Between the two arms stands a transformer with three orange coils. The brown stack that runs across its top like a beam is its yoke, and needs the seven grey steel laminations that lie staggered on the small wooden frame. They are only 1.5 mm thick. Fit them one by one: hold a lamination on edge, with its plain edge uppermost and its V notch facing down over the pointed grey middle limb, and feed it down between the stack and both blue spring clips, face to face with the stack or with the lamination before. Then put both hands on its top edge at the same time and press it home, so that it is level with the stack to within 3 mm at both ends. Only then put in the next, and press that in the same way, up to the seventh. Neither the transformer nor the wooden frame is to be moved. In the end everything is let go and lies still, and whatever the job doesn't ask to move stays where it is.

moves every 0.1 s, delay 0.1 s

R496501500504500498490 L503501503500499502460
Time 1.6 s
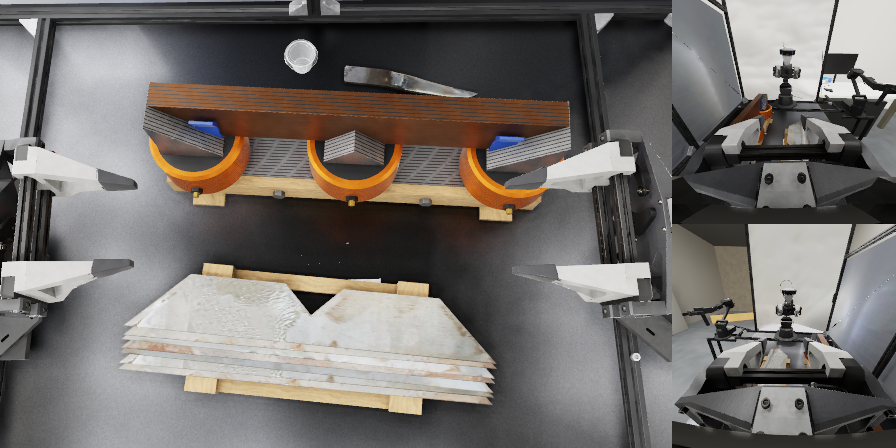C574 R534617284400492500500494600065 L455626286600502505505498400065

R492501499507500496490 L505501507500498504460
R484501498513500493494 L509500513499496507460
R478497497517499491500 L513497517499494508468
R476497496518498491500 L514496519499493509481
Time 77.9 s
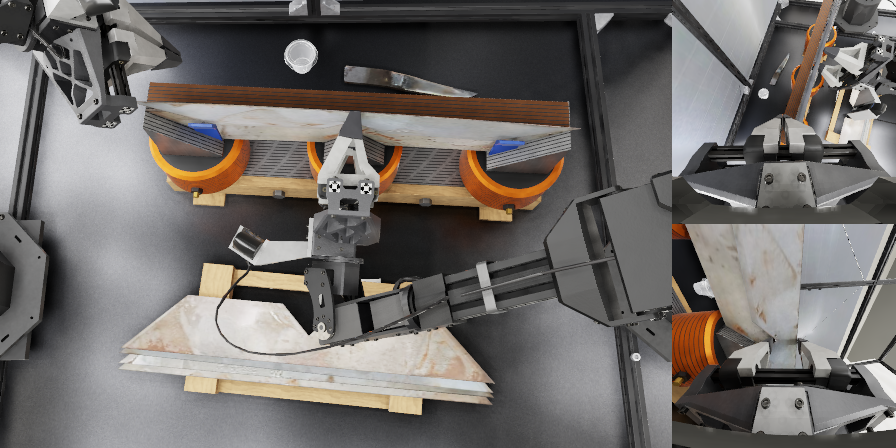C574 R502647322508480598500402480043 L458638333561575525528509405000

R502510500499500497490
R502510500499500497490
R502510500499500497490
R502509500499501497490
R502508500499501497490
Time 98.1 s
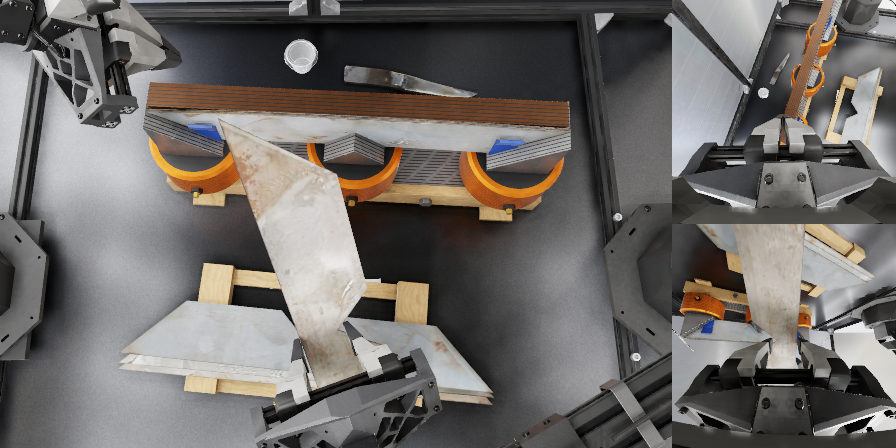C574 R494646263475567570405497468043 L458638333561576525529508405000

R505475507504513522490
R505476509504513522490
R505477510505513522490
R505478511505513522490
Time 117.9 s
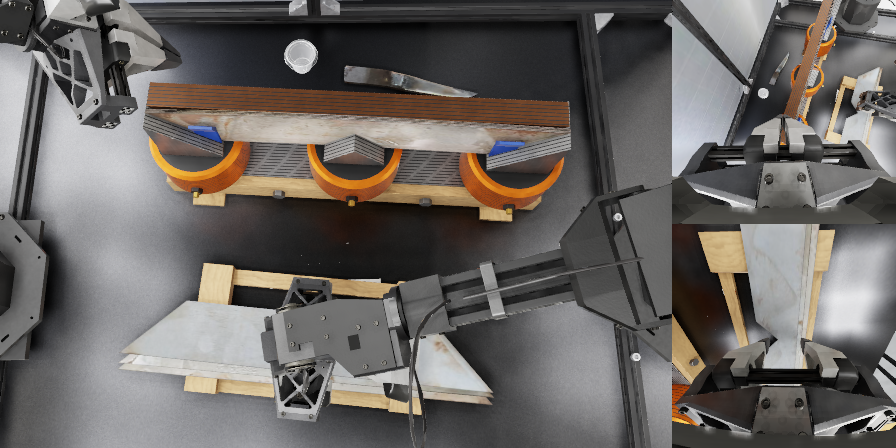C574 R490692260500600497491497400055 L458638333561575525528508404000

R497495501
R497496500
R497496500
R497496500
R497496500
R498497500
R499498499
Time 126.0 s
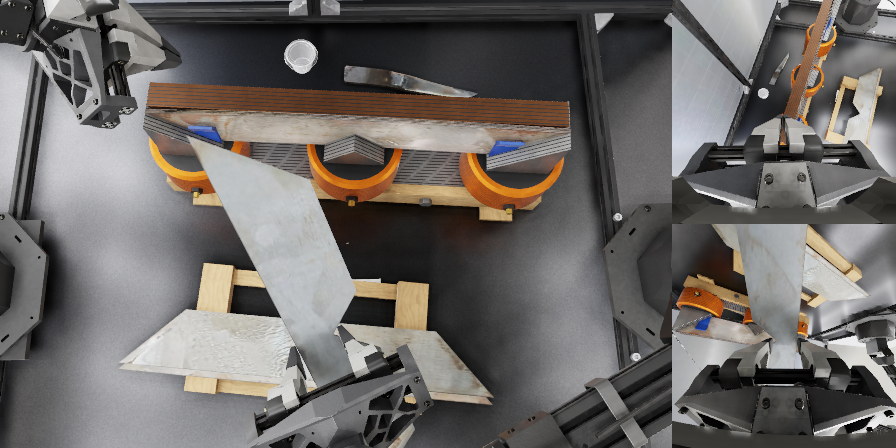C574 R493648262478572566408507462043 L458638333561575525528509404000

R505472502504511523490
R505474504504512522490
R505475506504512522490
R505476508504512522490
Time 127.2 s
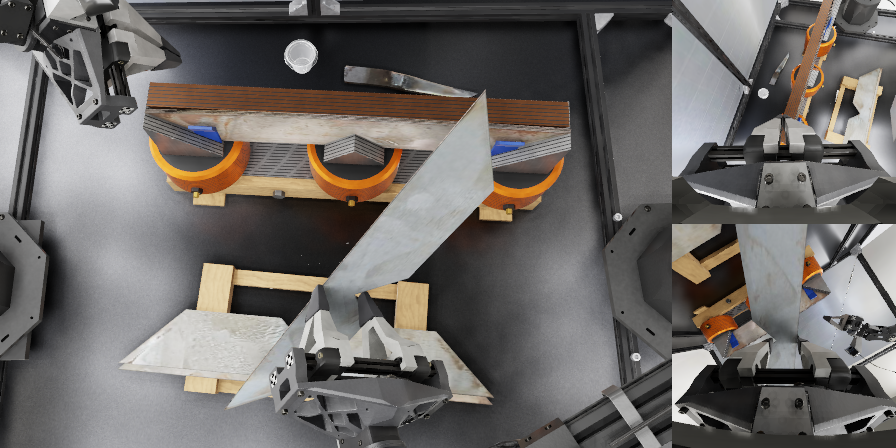C574 R498640274479540589416446505043 L458638333561575525528509404000

R501494523507513520490
R501495523508513521490
R501495523508512521490
R501495524509512521490
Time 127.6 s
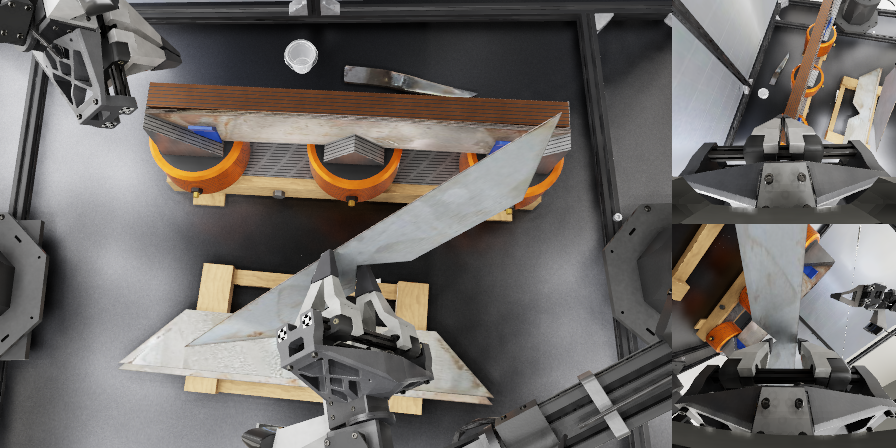C574 R499640282488529595432428513043 L458638333561575525528509404000

R501496525510511521490
R501496525510510521490
R501496526510509521490
R501495526511508522490
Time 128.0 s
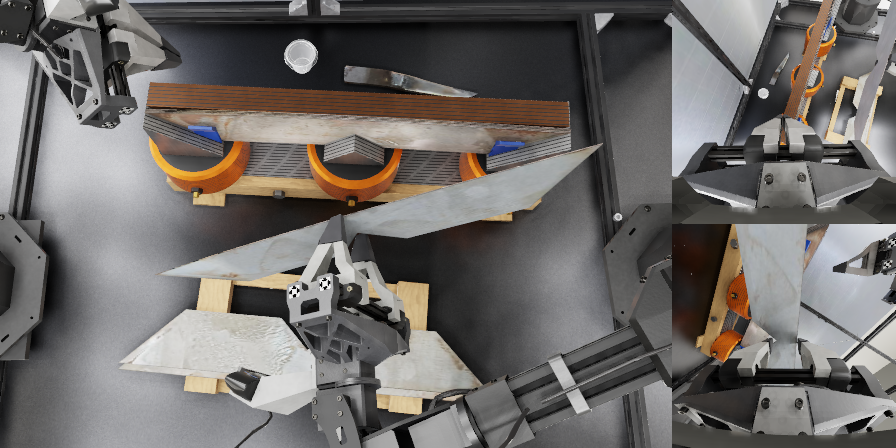C574 R500642290496519598449415514043 L458638333561575525528509404000

R501495527511508522490
R501495527512507522490
R500495527512505522490
R500494527514503521490
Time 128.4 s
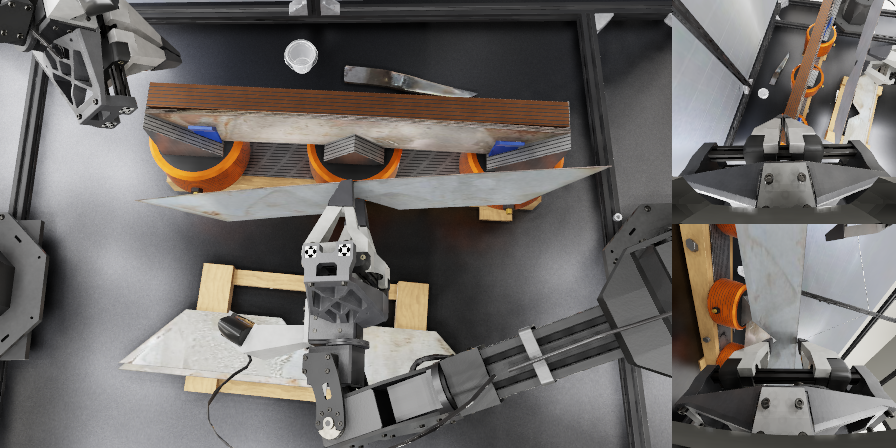C574 R501643301505505600475403506043 L458638333561575525528509404000

R500493524514501519490
R499492517511500514490
R499492513511499509490
R499491510512498506490
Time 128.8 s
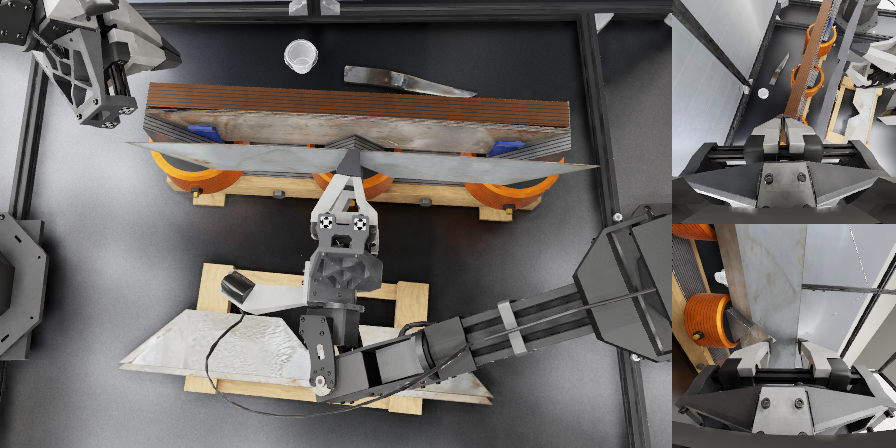C574 R502643309508493599492401494043 L458638333561575525528509404000

R499491509512498505490
R499491508510498504490
R499491507509498504490
R498491504507498504490
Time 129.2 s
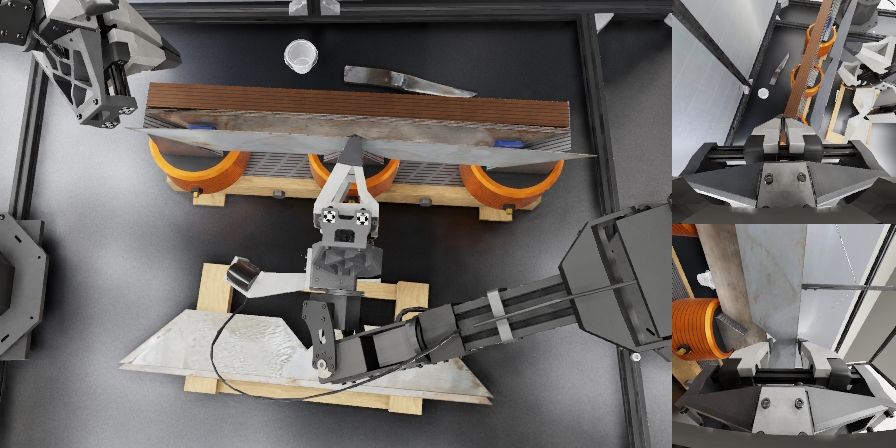C574 R502643313508482598493402482043 L458638333561575525528509404000

R498492504507498504490
R499491505508498503490
R499491505507498503490
R498491502505498503490
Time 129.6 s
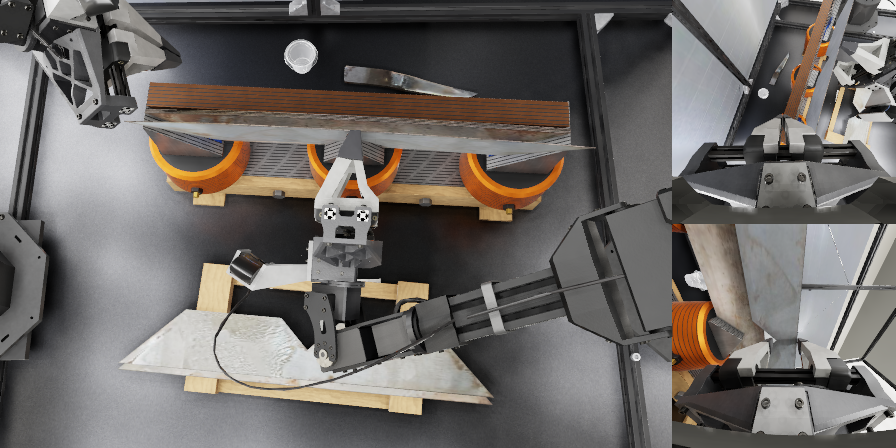C574 R502643315508475596493403475043 L458638333561575525528509404000

R498492499503498504490
R498493498502498504490
R498492497502498504490
R498492497502498504490
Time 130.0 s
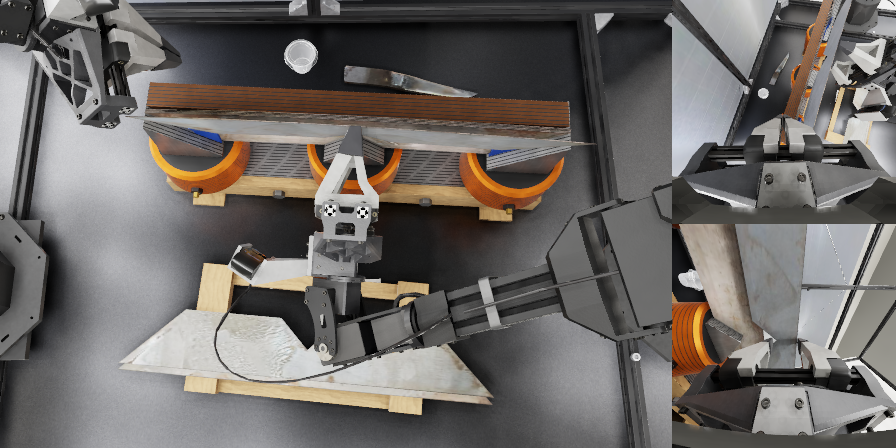C574 R502643316508473596493404473043 L458638333561575525528509404000

R499493498501499503490
R499494499
R499495499
R500496499
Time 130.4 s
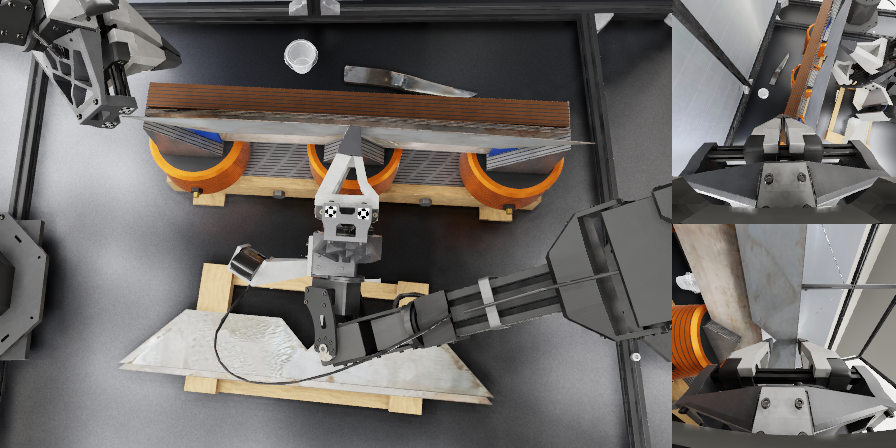C574 R502642316507471596495404472043 L458638333561575525528509404000

R500496500
R500496500
R500496500
R500497500
R500497500
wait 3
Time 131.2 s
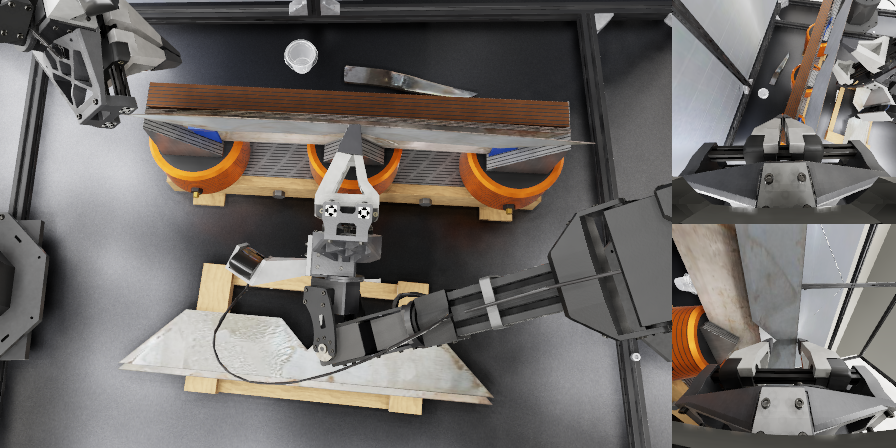C574 R502641316508471596496404472043 L458638333561575525528509404000

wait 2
R500502504
R500503509
R500504511
R501505511
R502505509
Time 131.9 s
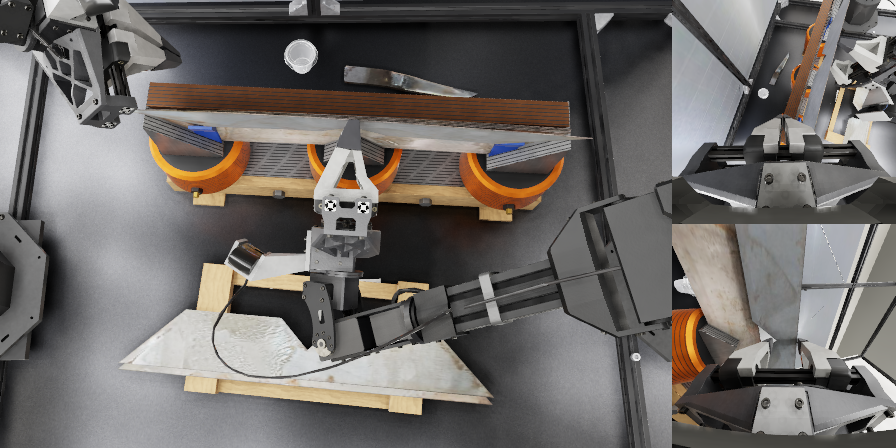C574 R502641318508472596497404472043 L458638333561575525528509404000

R502507507
R502509505
R502511504
R501516503
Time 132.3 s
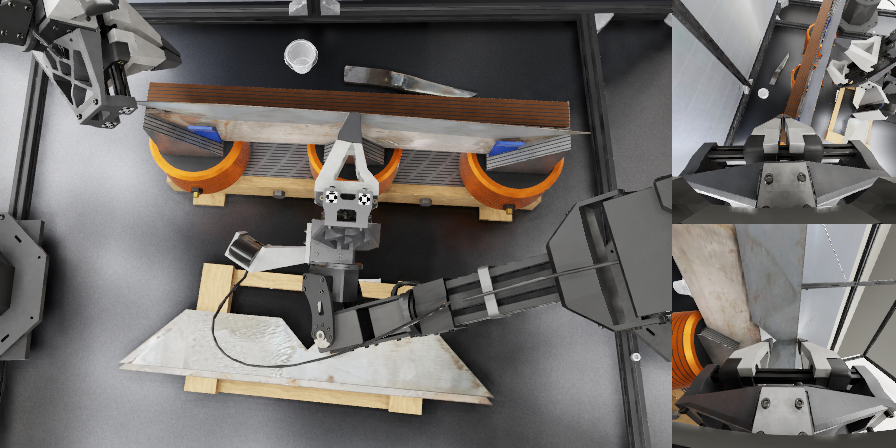C574 R502641319508472596498404472043 L458638333561575525528509404000

R501519502500500496490
R501520502500500495490
R501521503498500496490
R501521504496500496490
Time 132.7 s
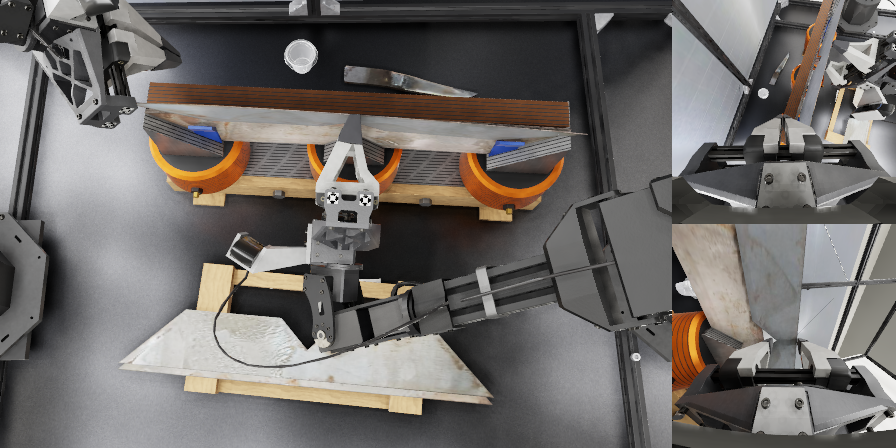C574 R502643319508472596499404472043 L458638333561575525528509404000

R501522504495500496490
R502519503496501496490
R502518503495501497490
R502518503493500497490
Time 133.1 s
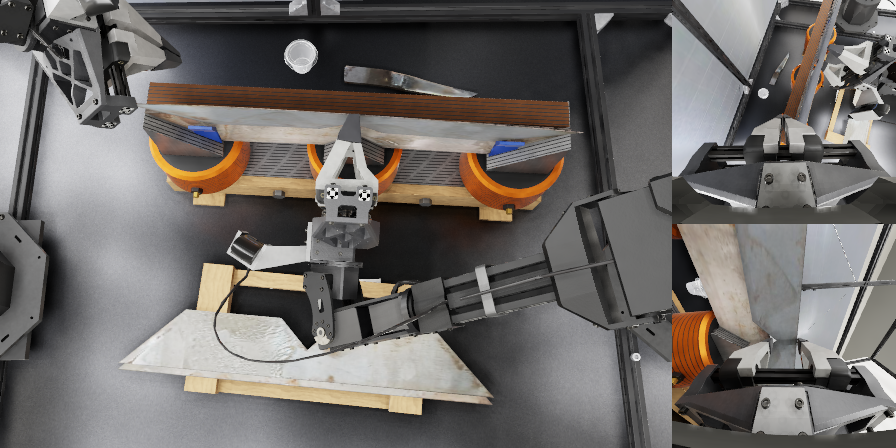C574 R502646321508477597499403477043 L458638333561575525528509404000

R502517502494500497490
R503512502497500498490
R502511500498500498490
R503511500
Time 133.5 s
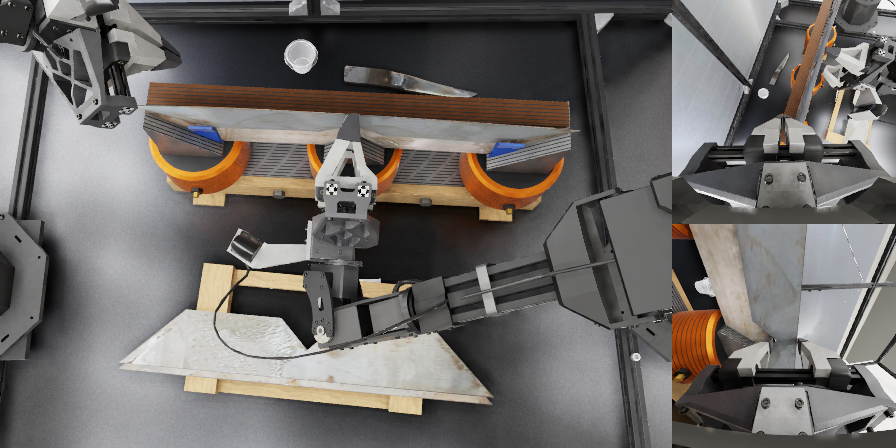C574 R502647321507481598498402481043 L458638333561575525528509404000

R502511500498500498490
R503511500
R502510500499501497490
R502507500499501497490
R501506500
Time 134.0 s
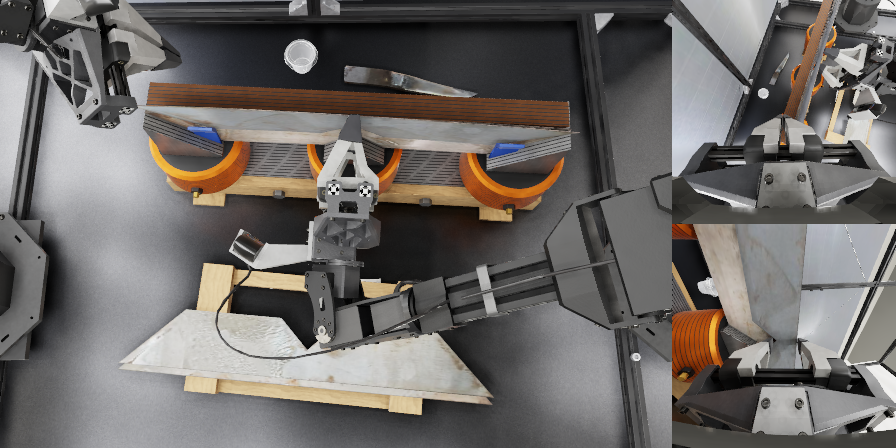C574 R502648321507482598499402482043 L458638333561575525528509404000

R501505500
R500504500
R500503500
hold
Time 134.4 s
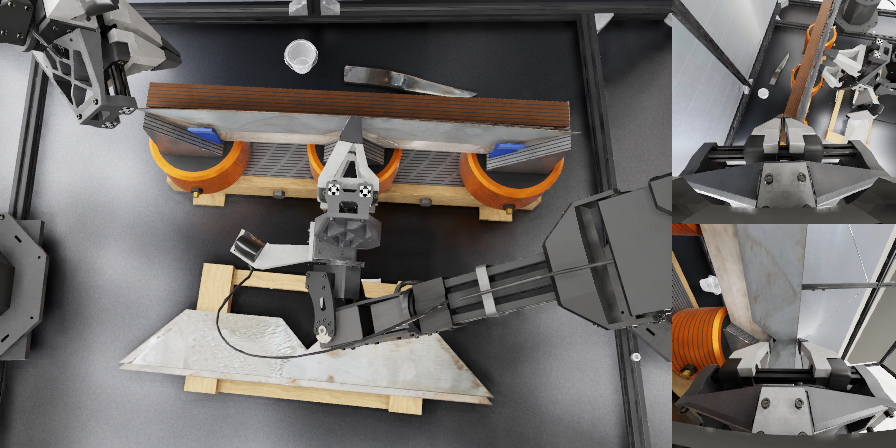C574 R502650321508482598497402483043 L458638333561575525528509404000

hold
hold
hold
R499498499501500500514
R499497499501500500513
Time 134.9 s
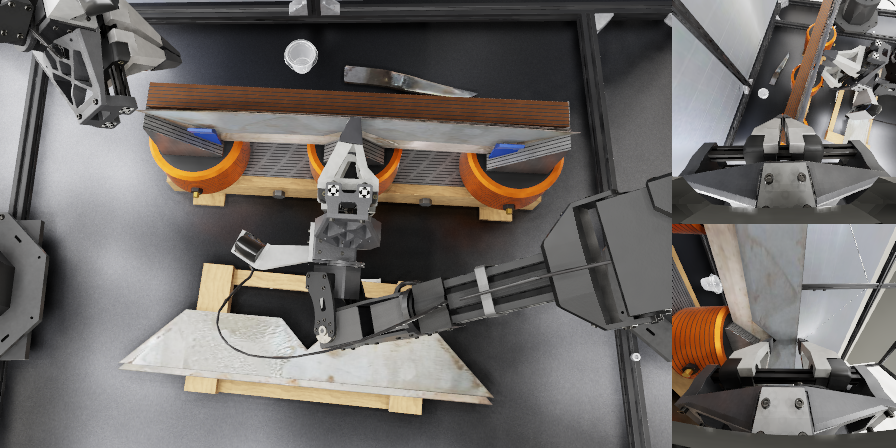C574 R502650321508482598496402483044 L458638333561575525528509404000

R506492494496499501509
R512487488491499502500
R522477489490498504500
R529471493491498505500
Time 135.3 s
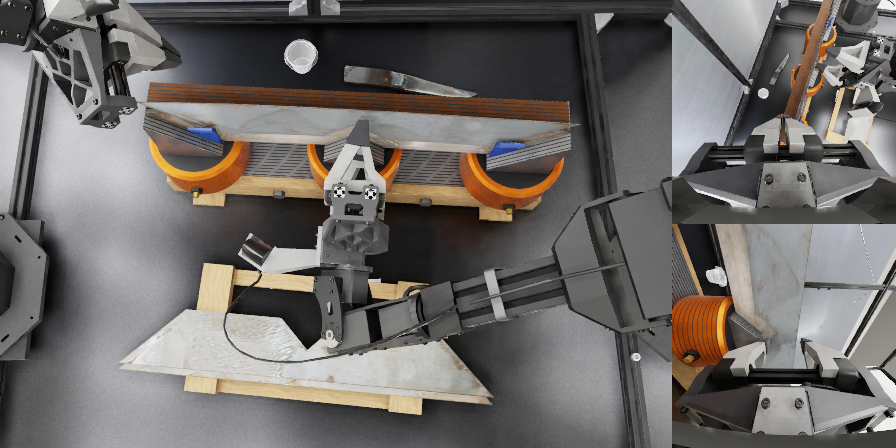C574 R505650320508488599493401488055 L458638333561575525528509404000

R534469499491499504500
R525476501494499504500
R526478501494499504500 L500501499
R530478501493499503500 L500502496
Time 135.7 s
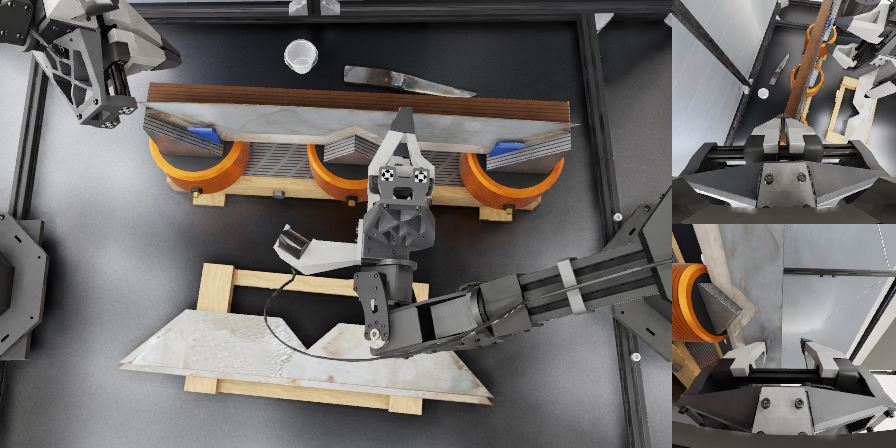C574 R516643319508498600495400498055 L458638333561575525528509404000

R534475501492499504500 L500502495
R525480500494499503500 L500502494
R526484501494499503500 L500503492
R531486503493498503500 L500503492
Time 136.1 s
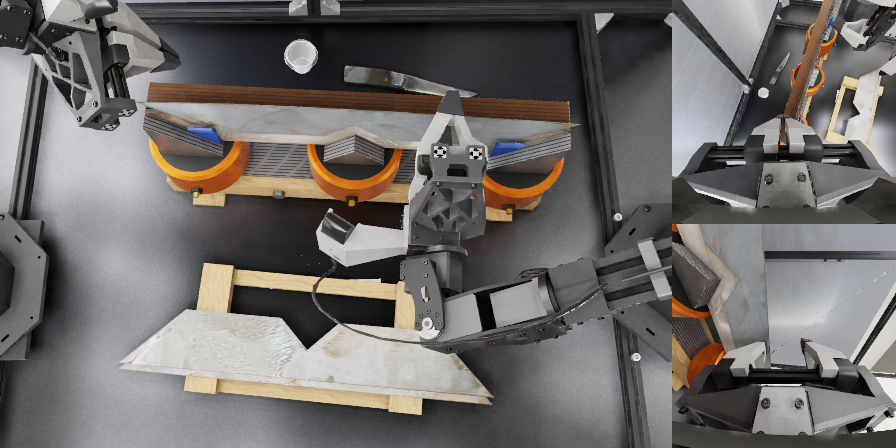C574 R527637320508506599496400506055 L458639332561575525529509405000

R537483504493498503500 L500503492
R525487503495499503500 L501503494
R525490503498499502500 L501503492
R530491504 L500505490
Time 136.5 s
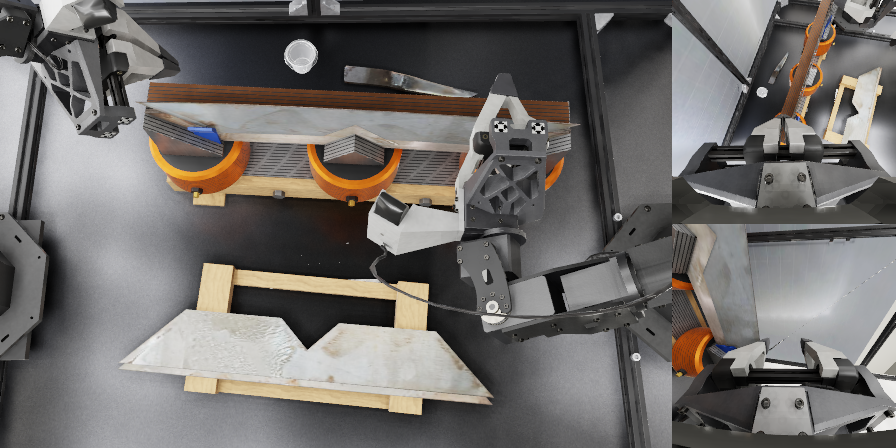C574 R537633321508513599497401514055 L458639331561575525529509405000

R523492503 L500504491
R518494503 L500504492
R517497503 L500504491
R515499503 L500505489
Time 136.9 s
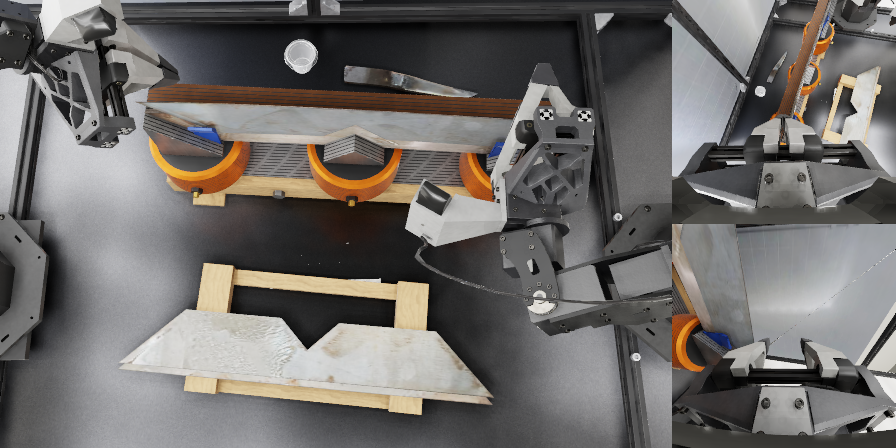C574 R547632323508514599497401514055 L457640329561575526529509405000

R511501502 L501506488
R506504501 L501509491
R502507500 L501512494
R499511500 L500515497
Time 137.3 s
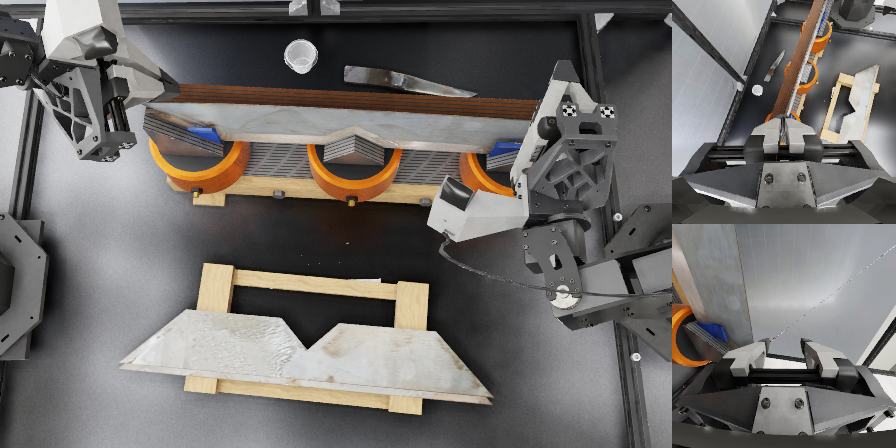C574 R551633324508514599497401514055 L457642326561575525529509405000

R498514499 L501517498
R497516499 L501519498
R496517499 L501521497
R496511499 L501517498
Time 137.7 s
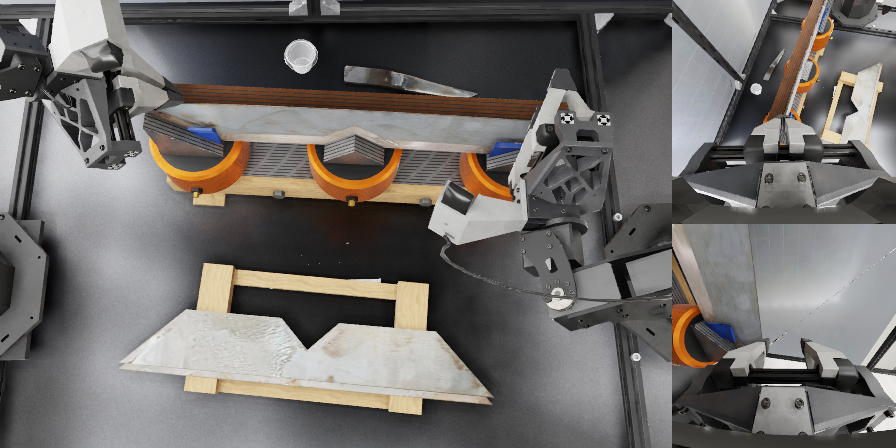C574 R552637324508514599498401515055 L457646326562574526529509405000

R497511499 L501516497
R497511499 L501516497
R497511499 L500516498
R497510499 L501515498
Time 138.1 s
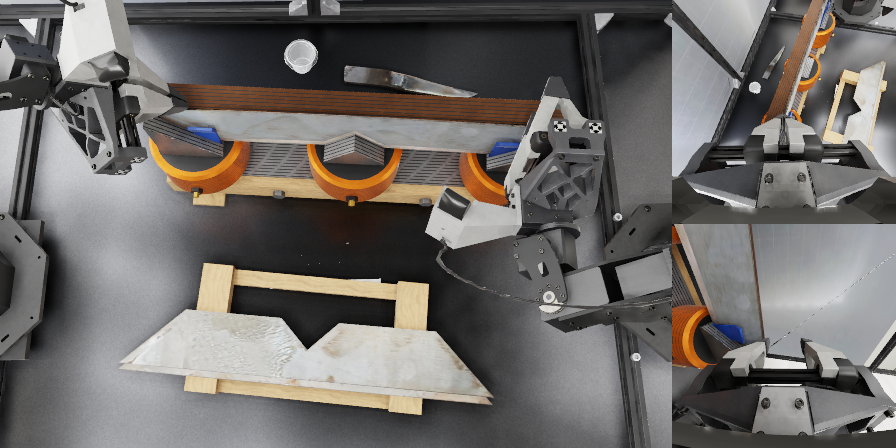C574 R551640324507514599498401514055 L457650326562574526530509405000

R497510499 L501514498
R497508499 L501513498
R497507499 L502513497
R498508499 L502514497
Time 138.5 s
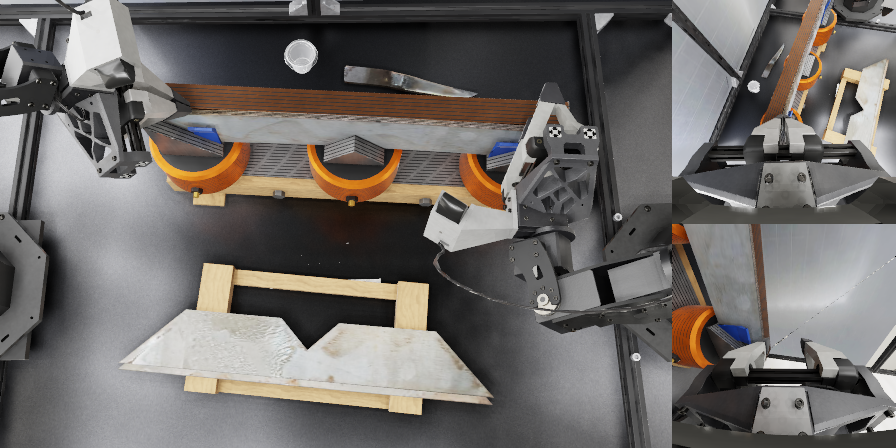C574 R551643324507514599498401514055 L458653326562574526529509405000

R498507499 L502511497
R498506500 L501509497
R498506500 L500509496
R498506500 L500510496499501503500
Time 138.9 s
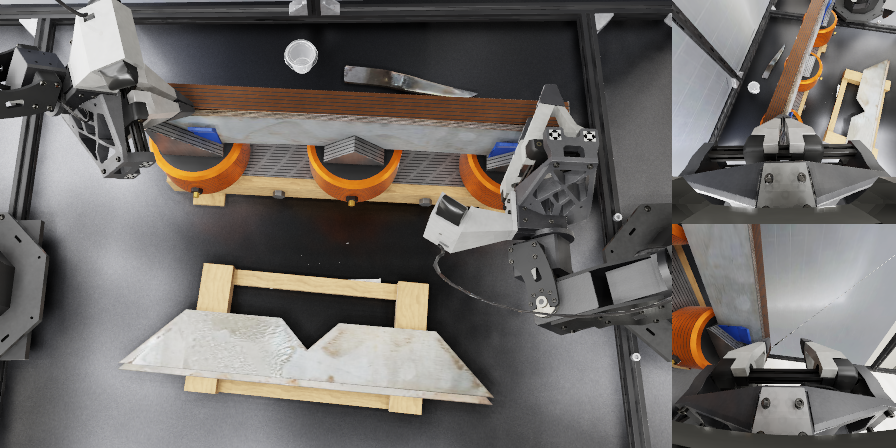C574 R551643324507513599498401513054 L458653326563573526530509405000

R498506500 L500510496499501503500
R498506500 L500510496499501503500
R498506500 L500508496
R498506500 L500509496
R498506500 L500508496
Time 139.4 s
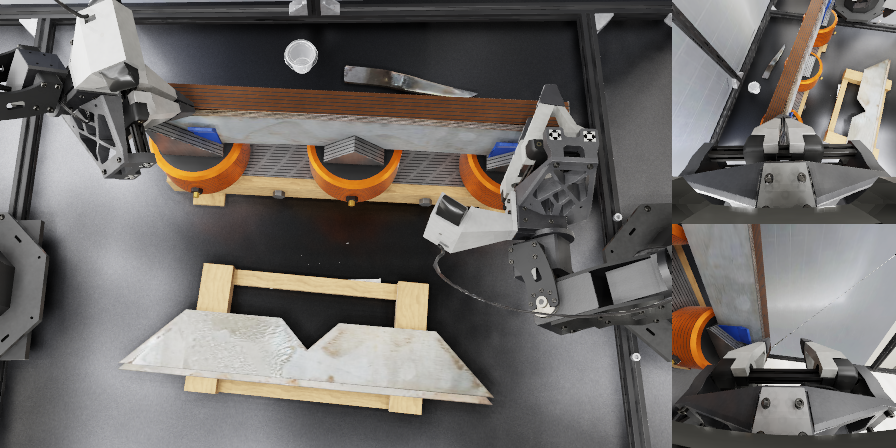C574 R551643324507513599498401513054 L458653326562573527530510405000

R498506500 L500508496
R498506500 L500508496
R498506500 L499508497
R498506500 L500508497
R498506500 L500508497
R498506500 L499508497
R498506500 L499508497
R497499493494499501500 L500503497
R497493487489499501500 L499499497
R494484477485497496500 L500489499
R490477472484494492500 L500479502
